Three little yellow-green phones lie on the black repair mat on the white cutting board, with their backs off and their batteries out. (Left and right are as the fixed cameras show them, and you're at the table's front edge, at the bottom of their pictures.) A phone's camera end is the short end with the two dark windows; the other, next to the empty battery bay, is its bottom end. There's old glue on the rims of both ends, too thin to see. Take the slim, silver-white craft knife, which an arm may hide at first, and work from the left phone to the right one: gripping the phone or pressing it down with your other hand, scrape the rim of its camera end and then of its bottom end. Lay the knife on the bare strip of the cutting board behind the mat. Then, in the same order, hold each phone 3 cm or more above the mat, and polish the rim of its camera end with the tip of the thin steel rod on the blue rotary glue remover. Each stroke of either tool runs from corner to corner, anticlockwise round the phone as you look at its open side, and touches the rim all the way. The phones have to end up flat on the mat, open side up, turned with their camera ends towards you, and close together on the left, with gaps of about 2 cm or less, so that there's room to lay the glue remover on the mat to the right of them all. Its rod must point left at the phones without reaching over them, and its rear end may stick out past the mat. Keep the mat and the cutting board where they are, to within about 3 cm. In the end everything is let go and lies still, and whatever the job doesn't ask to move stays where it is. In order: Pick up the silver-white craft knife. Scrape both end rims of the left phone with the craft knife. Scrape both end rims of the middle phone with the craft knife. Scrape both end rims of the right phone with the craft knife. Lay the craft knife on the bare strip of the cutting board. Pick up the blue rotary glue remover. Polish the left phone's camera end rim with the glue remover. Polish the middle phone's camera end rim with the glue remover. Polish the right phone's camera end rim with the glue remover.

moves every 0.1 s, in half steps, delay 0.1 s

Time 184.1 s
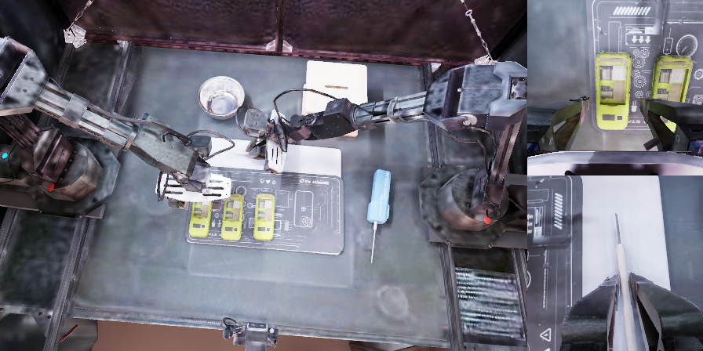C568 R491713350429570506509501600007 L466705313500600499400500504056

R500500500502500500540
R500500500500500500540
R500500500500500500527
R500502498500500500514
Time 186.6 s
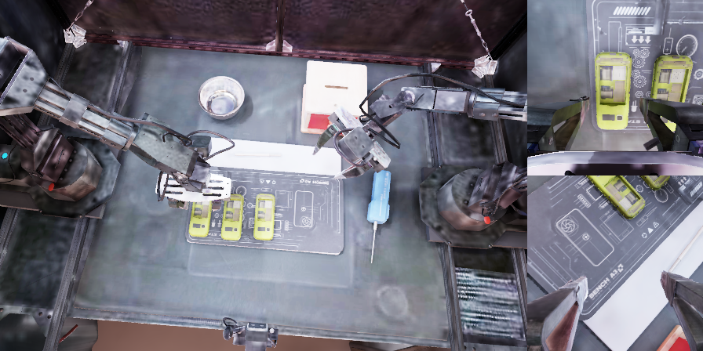C568 R538685329443577472431474567063 L466705313500600499400500504056

R627514457528434464500
R619516458528432462500
R613518454525430460500
R584524466518444465500
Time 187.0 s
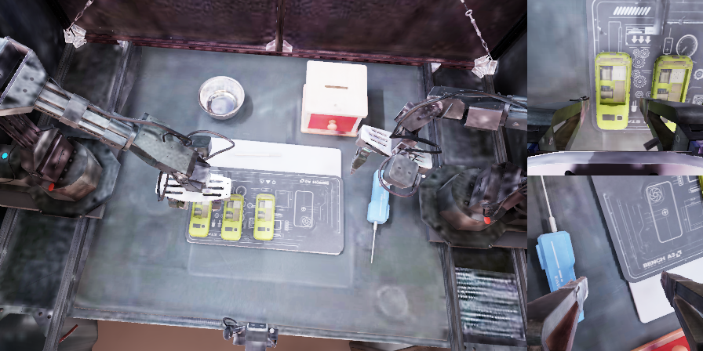C568 R559685322471591470407480529063 L466705313500600499400500504056

R561526476512460469500
R531520490505480480500
R514514495499492488500
R506512500497498492500
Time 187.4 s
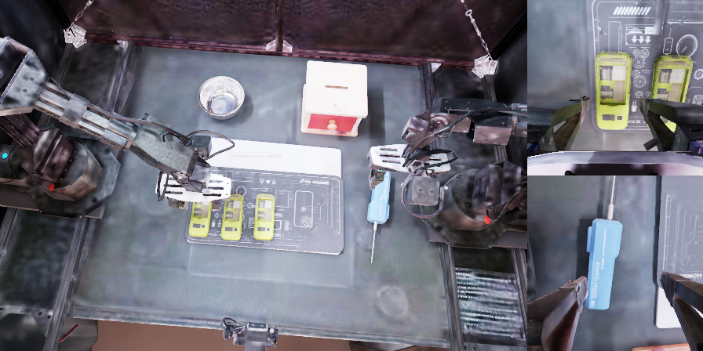C568 R568687318489596473401490506063 L466705313500600499400500504056

R502512500497500492500
R504512500497500492500
R504512500497500492500
R500508500
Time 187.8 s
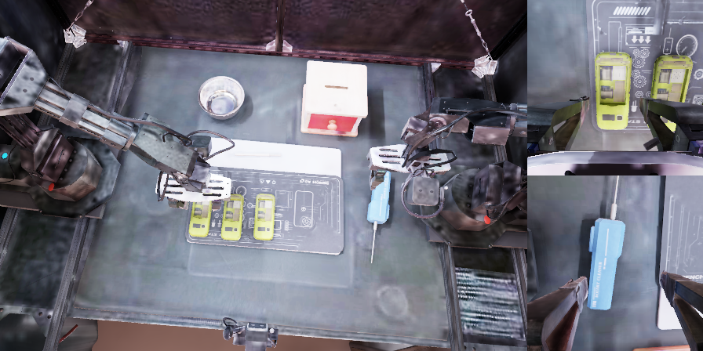C568 R569688318491596473400492505063 L466705313500600499400500504056

R502506500
hold
hold
hold
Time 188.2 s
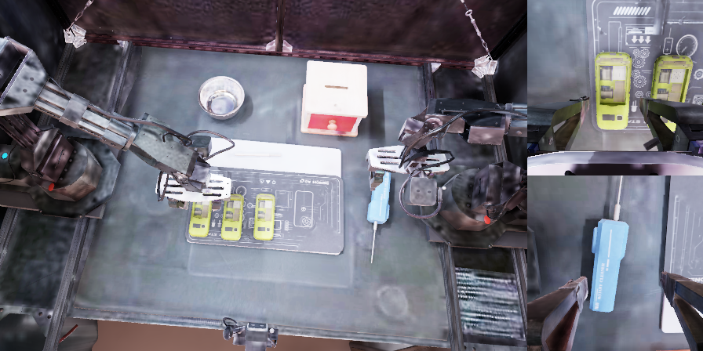C568 R569689318493596472400494505063 L466705313500600499400500504056

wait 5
R500506502500504502500 L500502494498500500507
R502512504 L499504490498500500507
R511532509500512500500 L496512476
R517548513502516498500 L494518466
R521560519502520498500 L492522464
